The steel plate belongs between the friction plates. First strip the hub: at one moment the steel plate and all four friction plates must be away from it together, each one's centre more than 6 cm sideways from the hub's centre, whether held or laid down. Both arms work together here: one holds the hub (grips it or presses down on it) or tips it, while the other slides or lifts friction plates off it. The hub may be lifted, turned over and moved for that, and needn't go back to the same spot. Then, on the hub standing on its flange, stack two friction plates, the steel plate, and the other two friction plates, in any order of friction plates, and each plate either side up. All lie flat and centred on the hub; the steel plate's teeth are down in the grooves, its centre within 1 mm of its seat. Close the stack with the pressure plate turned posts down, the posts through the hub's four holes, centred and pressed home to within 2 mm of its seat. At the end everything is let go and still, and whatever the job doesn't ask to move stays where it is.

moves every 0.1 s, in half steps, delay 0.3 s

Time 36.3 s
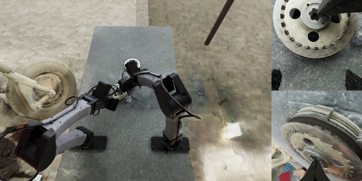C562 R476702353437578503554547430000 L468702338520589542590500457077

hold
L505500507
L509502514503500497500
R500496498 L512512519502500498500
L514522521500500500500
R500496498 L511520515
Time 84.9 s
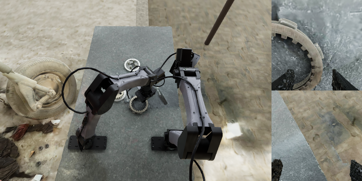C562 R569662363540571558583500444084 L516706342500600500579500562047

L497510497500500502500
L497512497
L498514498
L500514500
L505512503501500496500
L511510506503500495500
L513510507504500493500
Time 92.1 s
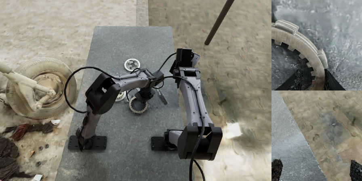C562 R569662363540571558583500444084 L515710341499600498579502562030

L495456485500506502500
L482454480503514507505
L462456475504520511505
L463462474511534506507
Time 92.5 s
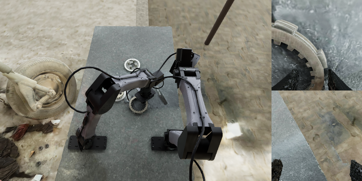C562 R569662363540571558583500444084 L516710341500600499579501562038

L464470478518542502505
L462478477520550502507
L471482483523554499505
L474484486525554499507
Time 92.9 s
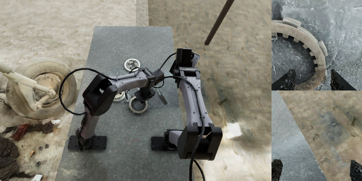C562 R569662363540571558583500444084 L515706340500600500582500557044

L474484486525556499505
L476484489525556497507
L476484489525556497505
L476484489527556498507
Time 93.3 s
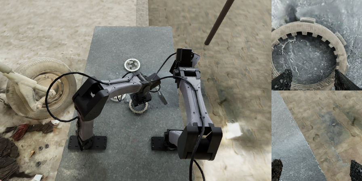C562 R569662363540571558583500444084 L509704335501600507594497534053

L478484489527556498505
L478486489527556498507
L478486489525556497505
L481488486524556495507
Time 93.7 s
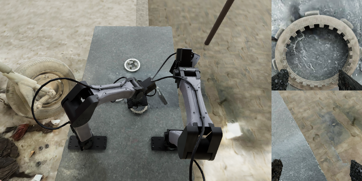C562 R569662363540571558583500444084 L505703332505599513599494510062

L486488481522558492505
L483488484522556492507
L482488488522554492505
L485488486522554492507
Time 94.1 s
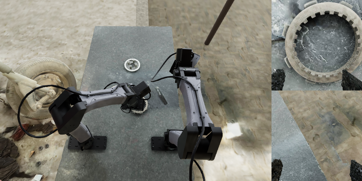C562 R569662363540571558583500444084 L501702328511598519598492484070

L485490486522554492505
L485490484522556492507
L485490484522556492505
L489492485522556494500
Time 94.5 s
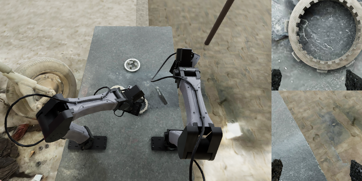C562 R569662363540571558583500444084 L497701325518596523591493460079

L494492489521558496500
L499496494516552499500
L502498498515544499500
L502502500507534504500
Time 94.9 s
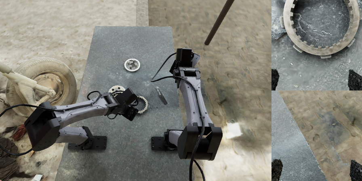C562 R569662363540571558583500444084 L493700322525594525578495437084

L498506500501526506500
L499510504498516508500
L498514508496508509500
L502506509497504505500
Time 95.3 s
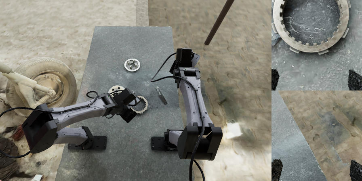C562 R569662363540571558583500444084 L493700321528593523564500423084

L502504511497502503500
L502504511497500503500
L502508511
L500508508495500503500
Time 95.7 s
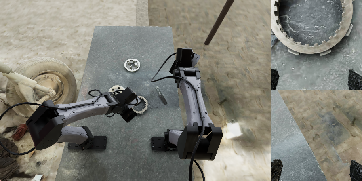C562 R569662363540571558583500444084 L493702322524595520561501421084

L500506508495502503500
L503502507
L501498504
L500498502
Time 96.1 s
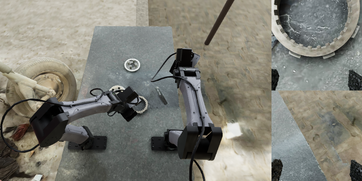C562 R569662363540571558583500444084 L493704323522596518562501422084

hold
hold
hold
L503500503498502502500
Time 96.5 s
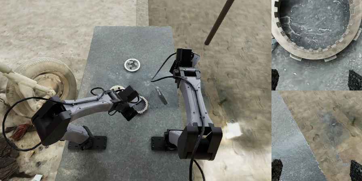C562 R569662363540571558583500444084 L493705324521596517562500422084

L505504505497502505500
L507510506496502507500
L507512506496502507500
L505512505496502507500
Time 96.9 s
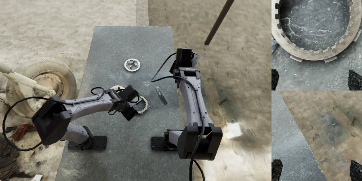C562 R569662363540571558583500444084 L494705324521596517562500421084

L505510505496502507500
L507510506496502507500
L503508505497502505500
L498508500497502505500
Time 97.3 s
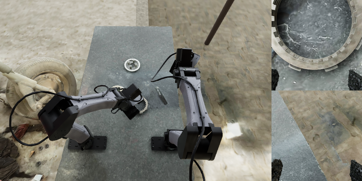C562 R569662363540571558583500444084 L496706326519597515561500421084

L495510497497502505500
L495508497
L495506497
L495502497
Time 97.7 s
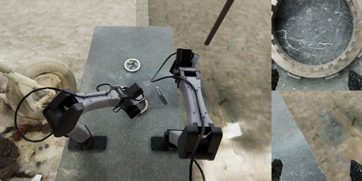C562 R569662363540571558583500444084 L497708327517598513561500421084

L496500499
L496502499
L497500497
L495502497
L495502497
L495502497
L495502497
L495502497
L497502497
L496502499
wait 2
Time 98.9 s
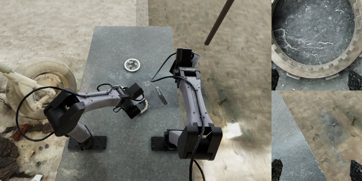C562 R569662363540571558583500444084 L496708326516598513561500420084

L497504497
L495506497498498502500
L495506497
L495506497
L495506497
L495506495
L495506495
L497506495
L497506495
L497506495
L497506495
L497504495
L497504495
L497504495
L497504495
L497504495
L497504495
L497504495
L497504495
L497504495
L497504497
L497504497
L497504497
L497504497
L497504497
L497504497
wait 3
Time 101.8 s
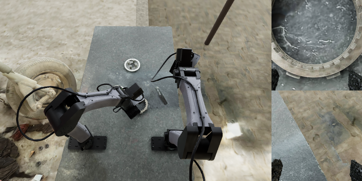C562 R569662363540571558583500444084 L496709326515598512561500420084

hold
L500500500500500500486
L500500500500500500486
L500500500500500500484
L500500500500500500491
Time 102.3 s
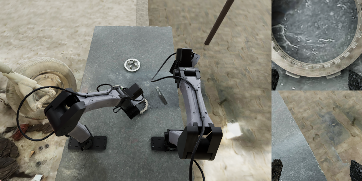C562 R569662363540571558583500444084 L496709326515598512561500421081

L500500500500500500490
L500500500500500500495
L500500500500500500486
L500500500500500500487
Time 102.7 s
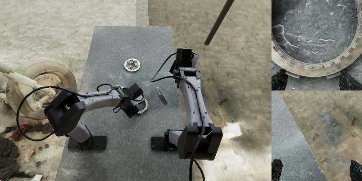C562 R569662363540571558583500444084 L496709326515598512561500421063

L500500500500500500488
L500500500500500500488
L500500500500500500488
hold
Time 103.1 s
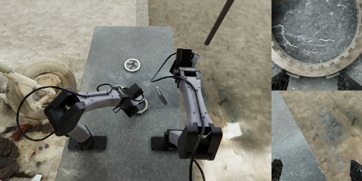C562 R569662363540571558583500444084 L496709326515598511561500421059

L500488500
L500478500503496497490
L496464499
L494452499502494498490
L493432503507492495490
L499416514515490489490
L506420522517492485490
L508434522517494487490
L508454522514494491490
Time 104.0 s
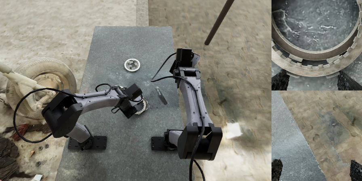C562 R569662363540571558583500444084 L492707323512599509563500422059

L509462523512496492490
L511462525514496491490
L513462525514498491490
L513462525514498491490
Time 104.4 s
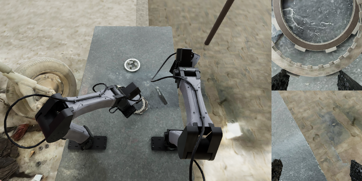C562 R569662363540571558583500444084 L492702323514598511565499424059

L513462525514498491490
L513462525514498491490
L513462525514498491490
L513464525512498490490
L512474519510498494490
L506488511505500497490
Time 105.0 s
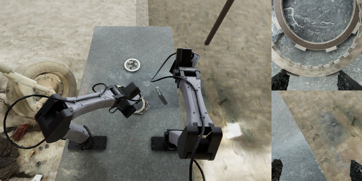C562 R569662363540571558583500444084 L492702323514598512565500424059

L503496505
L503498505
L503498505
L503498505
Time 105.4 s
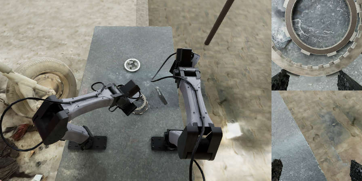C562 R569662363540571558583500444084 L493698325517597516566500425059

L503498505
L503496505
L503498503
L503496503
L503498503
L503498503
L503498503
L503498503
L503498503
L503498503
L501492513510500492490
L499488522519498486490
L480486526527494477490
L460494526532490474490
L451502520533488472490
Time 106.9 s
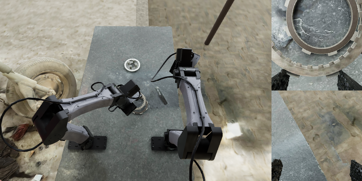C562 R569662363540571558583500444084 L493698326517597516566501425059

L457500519531490468490
L466494525533492468490
L471490531535494469490
L473492531530494476490
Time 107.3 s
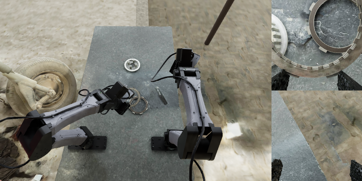C562 R569662363540571558583500444084 L485695329528590532572502431059

L471498531522494482490
L473494539516492491490
L476492544511492496490
L477506532502494500490
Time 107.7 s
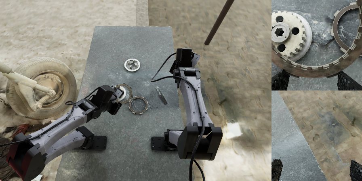C562 R569662363540571558583500444084 L476694333533581549579504439059

L477516520495496505490
L491512512
L498514508491504502490
L501518506487504503490
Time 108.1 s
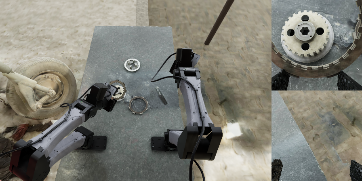C562 R569662363540571558583500444084 L468694337527580553585506448059

L501524504485504503490
L504524499487504503490
L507522495489504502490
L507520495490504500490
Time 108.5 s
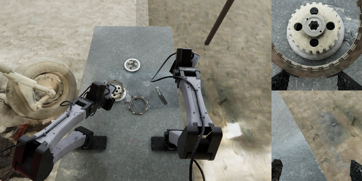C562 R569662363540571558583500444084 L465697339523584550586507450059

L507520495490504500490
L505520495490504500490
L505516497492504500490
L507512497492504498490
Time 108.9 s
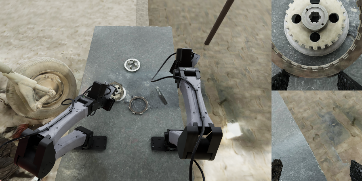C562 R569662363540571558583500444084 L464700338520587545586506450059

L507506497494504499490
L508504500497504497490
L508504500497504497490
L508506500497504497490
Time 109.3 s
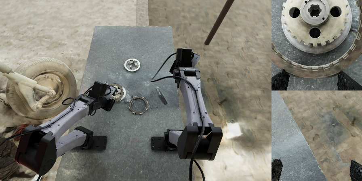C562 R569662363540571558583500444084 L464702337519589542586506450059

L508506500497504497490
L508506500497504497490
L508504500497504497490
L508504500497504497490
L508504500498504498490
L508502500499504496490
L508502500498504498490
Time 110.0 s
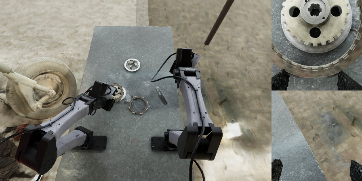C562 R569662363540571558583500444084 L464702337519589542586505450059

L508502500498504498490
L508502500
L508502500
L508502500
L508502500
L506500499
L506500501
L504498501
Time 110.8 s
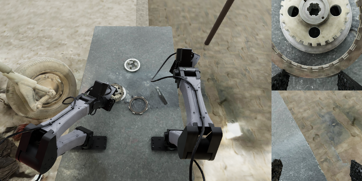C562 R569662363540571558583500444084 L464703337519589541586505449059

L504498501
L504498501
L504498501
L504498501
L504498501
hold
L500502502498502502490
L498508502495502505490
L499512506492502507490
L501514506490502506490
L499510504492502507490
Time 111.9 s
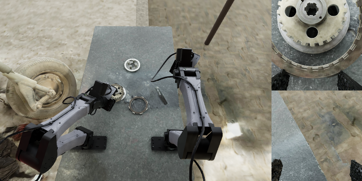C562 R569662363540571558583500444084 L465703337520590540585504448059

L501508506493502505490
L500510508493502505490
L500512508490500506490
L499512504491500504490
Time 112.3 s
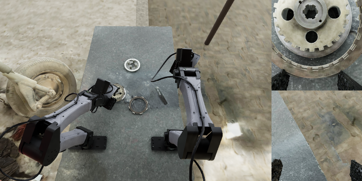C562 R569662363540571558583500444084 L465704339518591537585504447059

L500510502491500502490
L497510497493500503490
L495510495493500503490
L493508492
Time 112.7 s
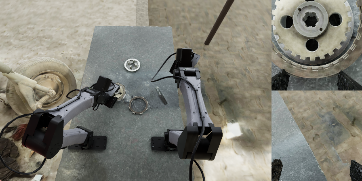C562 R569662363540571558583500444084 L466705341517592534584504446059

L495506493
L493506492
L493508492
L493508492
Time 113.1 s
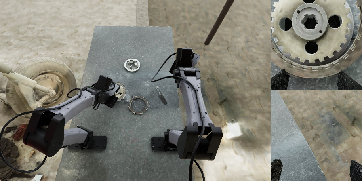C562 R569662363540571558583500444084 L467705341517593533584504446059

L493508492
L493508492
L493508492
L494508490
L493508492
L495506493
L495504495
L495504495
L495504495
L497504495
L497504495
L497504495
L497504495
L497504495
L497504495
L497504495
L497504497
L497502497
hold
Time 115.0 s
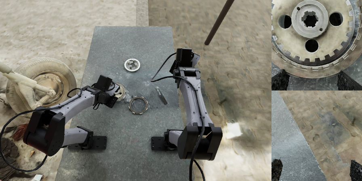C562 R569662363540571558583500444084 L466705341517593532584503446059

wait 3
L500502502
L498502502498500502490
L499504504
L501502506496500501490
L502500509
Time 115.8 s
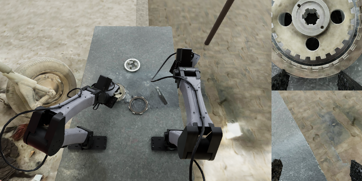C562 R569662363540571558583500444084 L466706341516594531584503446059

L504498511498500502490
L504498509
L504498509
L503498507
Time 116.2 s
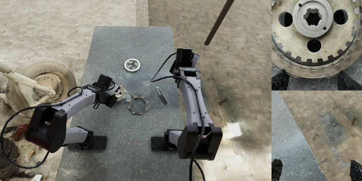C562 R569662363540571558583500444084 L466706341515594529584503447059

L503498507498500502490
L501498504
L501498504
hold
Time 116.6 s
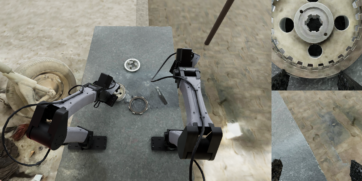C562 R569662363540571558583500444084 L466706342515595528584503446059

hold
L500500502
L500500502498500502490
L500502500495500503490
L498504500493500503490
L498504500493500503490
L498504500493500503490
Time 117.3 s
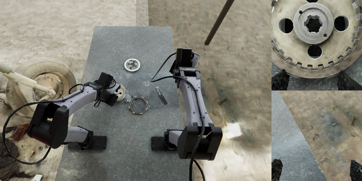C562 R569662363540571558583500444084 L466706343514595527584502446059

L498504498493500505490
L498504498493500505490
L497504497493500505490
L497504497491500504490
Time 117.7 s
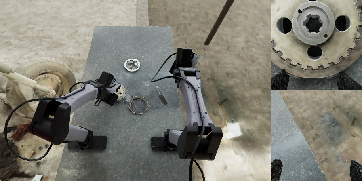C562 R569662363540571558583500444084 L466707343513596523584501446059

L498502498490500506490
L498502500490500506490
L498502500493500505490
L498502500495500505490
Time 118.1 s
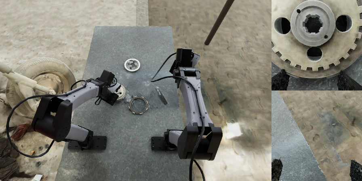C562 R569662363540571558583500444084 L466707343512597520584501446059

L498502498
L498502498
L498502498
L498502498
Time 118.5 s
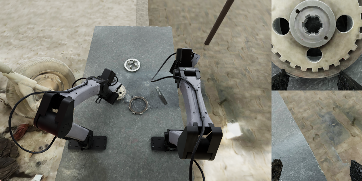C562 R569662363540571558583500444084 L466707343510598516584500446059

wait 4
L498506500
L498510500
L498512500500498500490
L498512498498494500490
L498510498498490498490
L498508500499486496490
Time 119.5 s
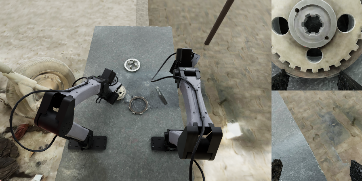C562 R569662363540571558583500444084 L466708343510598515584500446059

L500506500499482496490
L500506498499480496490
L500506498499480496490
L500506500499480496490
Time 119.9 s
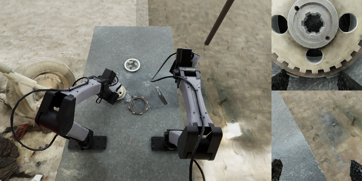C562 R569662363540571558583500444084 L466708343509598514586499449059

L500506500501484496514
L500506500501488496506
L500506500500492498515
L500506500500494498508
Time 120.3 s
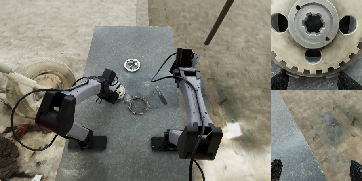C562 R569662363540571558583500444084 L466708343509598514589498455060

L500506498500496498506
L500506500
L500506498
L500506498
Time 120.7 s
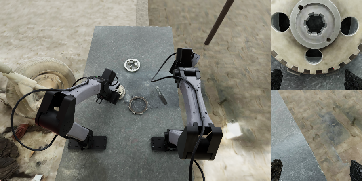C562 R569662363540571558583500444084 L466708343509598515591498458075

L500506498
L500506500
L500506500
L500506498
L500506498
L500506498
L500506498
L500506498
L500506498
L500506498
L499506496
L497508493
L498508491
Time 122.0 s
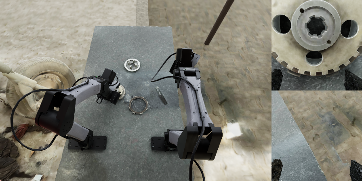C562 R569662363540571558583500444084 L466708344510598515591497459075

L496508491
L496508491
L496508491
L496508491
L496508491
L498506491
L497506493
L497506493
